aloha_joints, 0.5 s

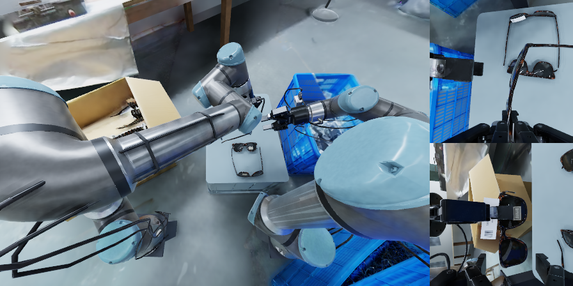R joints 56 -85 112 -63 -42 119, 437 -198 595, -3 92 -39, 1 -39 -92, 68. L joints 42 -72 94 -129 -103 -57, 500 -148 580, 3 -37 -93, -11 92 -37, 6. Camera 72 6 1129, 45 1 -89, 1 -100 0
[0.734, -1.255, 1.633, -2.257, -1.804, -0.989, 0.07, 0.981, -1.475, 1.958, -1.107, -0.728, 2.069, 0.78]

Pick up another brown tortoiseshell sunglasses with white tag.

[0.743, -1.249, 1.614, -2.245, -1.822, -1.062, 0.00, 0.982, -1.471, 1.961, -1.109, -0.727, 2.068, 0.77]
